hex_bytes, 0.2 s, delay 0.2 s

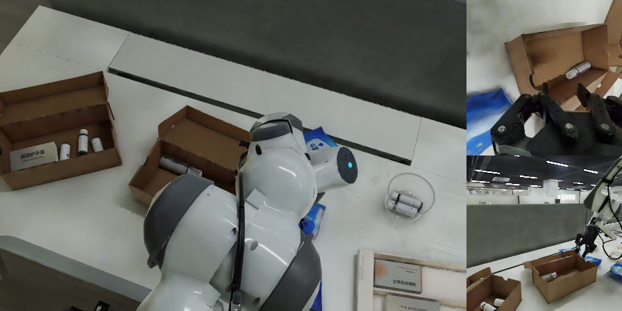R 21 1129 564, -57 79 24, -59 -59 55, 47. Camera 1253, 0 86 50, 100 0 0

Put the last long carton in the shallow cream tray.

8868DA8AD8617E08456D4
